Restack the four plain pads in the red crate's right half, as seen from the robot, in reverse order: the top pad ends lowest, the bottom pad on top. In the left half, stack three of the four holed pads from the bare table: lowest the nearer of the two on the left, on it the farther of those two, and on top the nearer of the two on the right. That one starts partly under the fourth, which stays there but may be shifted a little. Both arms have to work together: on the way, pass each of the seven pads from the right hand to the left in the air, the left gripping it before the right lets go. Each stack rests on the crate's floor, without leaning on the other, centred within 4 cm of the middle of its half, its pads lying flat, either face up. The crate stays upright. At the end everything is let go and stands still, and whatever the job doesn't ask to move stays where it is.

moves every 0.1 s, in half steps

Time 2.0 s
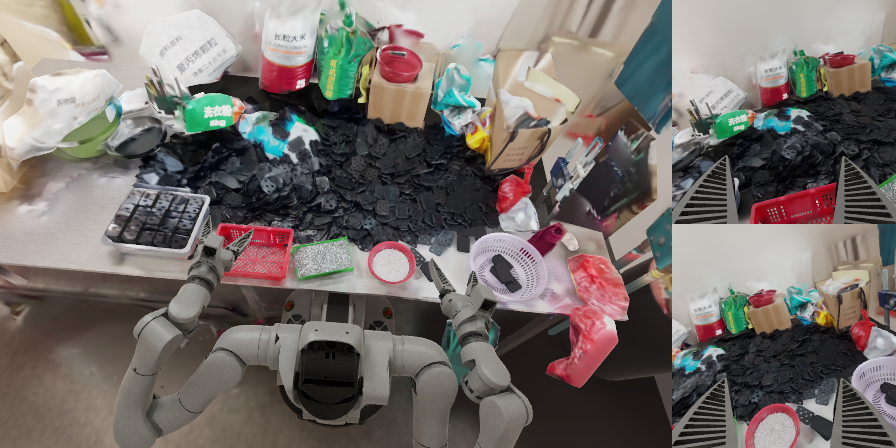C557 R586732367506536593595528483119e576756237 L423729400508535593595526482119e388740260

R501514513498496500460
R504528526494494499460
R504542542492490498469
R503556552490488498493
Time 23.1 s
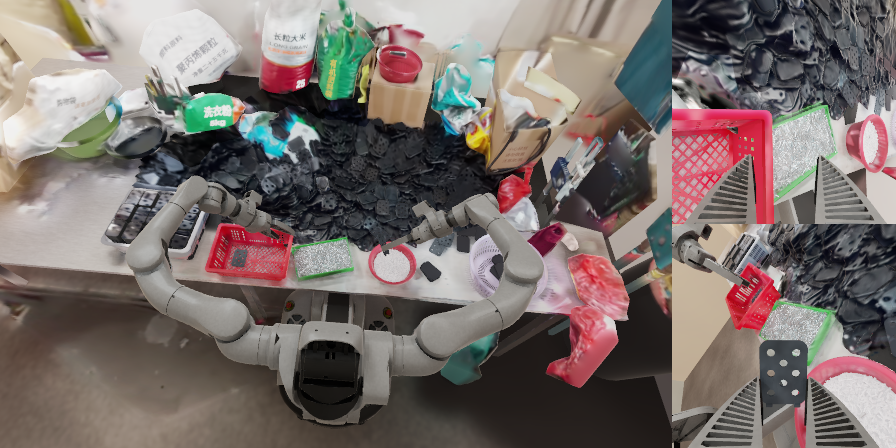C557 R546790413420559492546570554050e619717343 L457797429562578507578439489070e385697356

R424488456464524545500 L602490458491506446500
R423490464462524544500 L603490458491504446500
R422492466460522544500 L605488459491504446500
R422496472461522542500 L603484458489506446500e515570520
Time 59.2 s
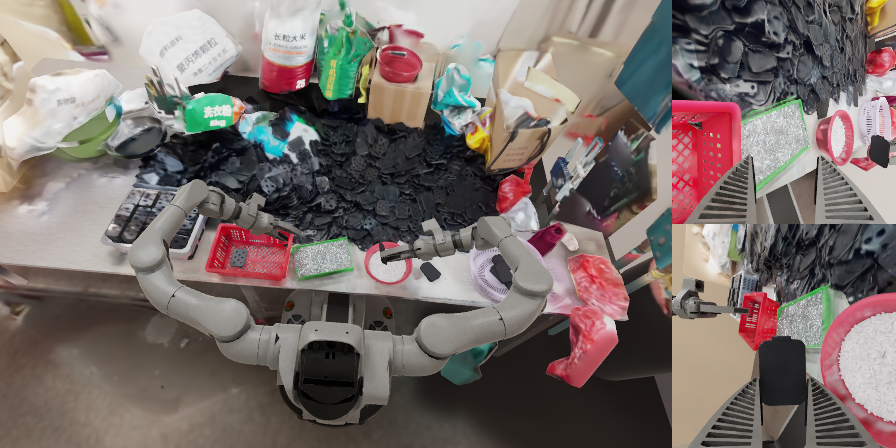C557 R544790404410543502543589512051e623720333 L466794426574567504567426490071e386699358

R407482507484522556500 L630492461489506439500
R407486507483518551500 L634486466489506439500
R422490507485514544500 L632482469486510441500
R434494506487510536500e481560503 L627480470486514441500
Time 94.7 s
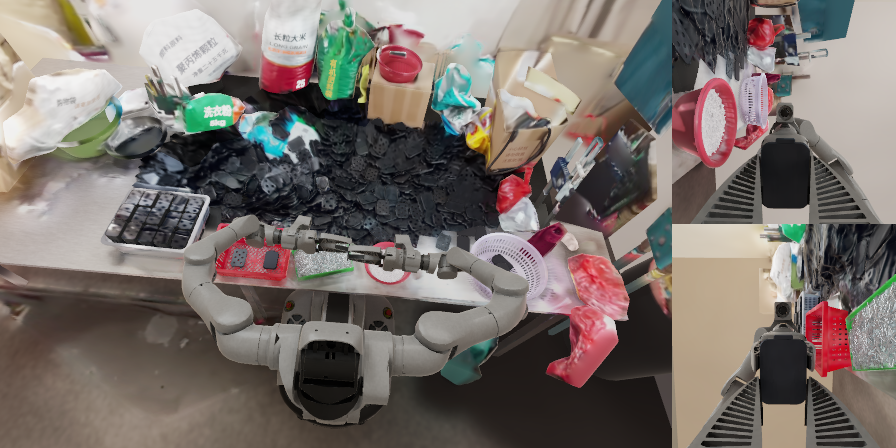C557 R514784405401501514501600500051e620734333 L516784412599500486500400500053e405726373

L500498500500500500494
L500498500500500500495
L500500500500500500495
R500502498500500500518 L500500500500500500507
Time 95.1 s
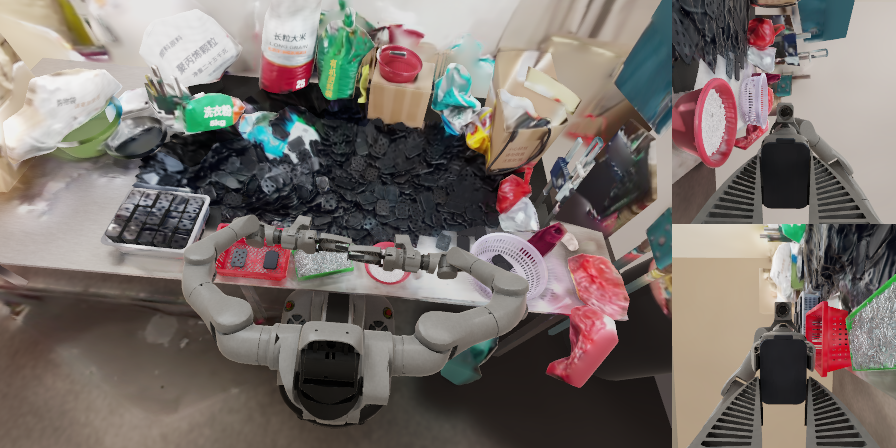C557 R514784405401501514501600500051e620734333 L516784412599500486500400500053e405726373

R500502498500500500518
R500500500500500500511
R500500500
hold
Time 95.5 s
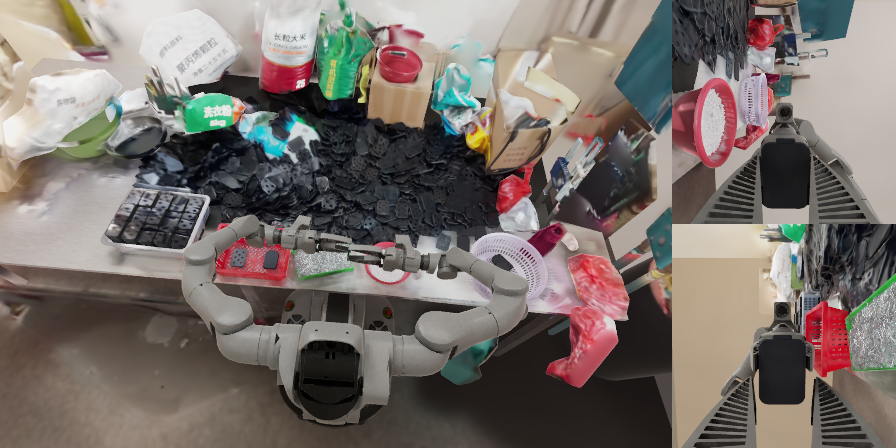C557 R514784405401501514501600500067e620734333 L516784412599500486500400500053e405726373

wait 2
R506500500 L481502503500500508500
R513500497 L463504507500502515500
R526498496 L440510518500500533500
R536500495 L424524522501500552500
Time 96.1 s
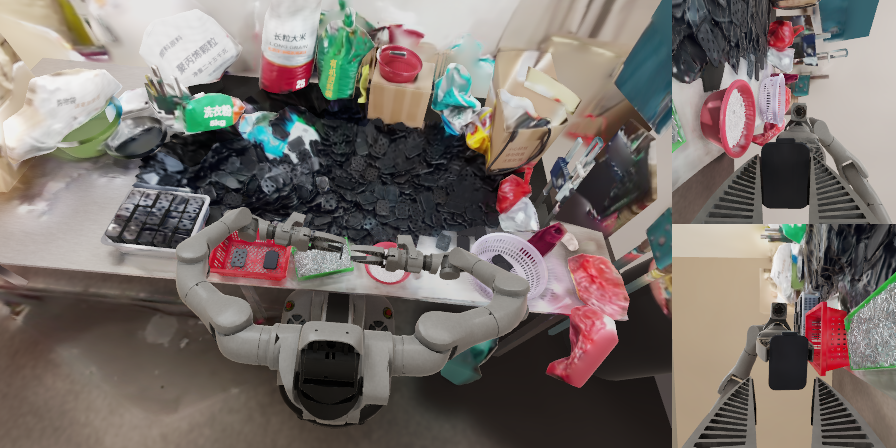C557 R517784405401501514501600500067e620734333 L508787413597517486518402500053e401719372

R545500495 L415516526506500557500
R549498494 L415518528508500560500
R547498495e504508484 L406520528510498560500
R543500494e502512484 L398518528513498561500
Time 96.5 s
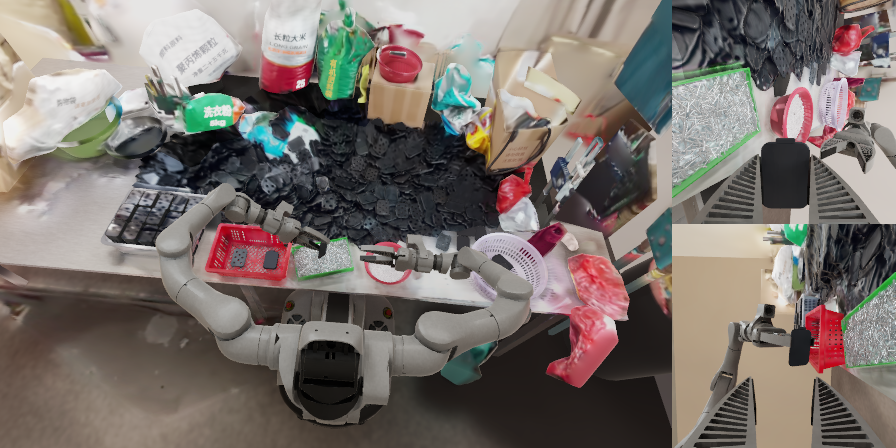C557 R526783404401501513501600501067e621734331 L489794417581558488558419497053e396703369

R536508488 L387516529513500561500
R529504493 L384512533513500561500
R519498497 L381512530515500562500
R515498498 L383508532517500562500e498450485
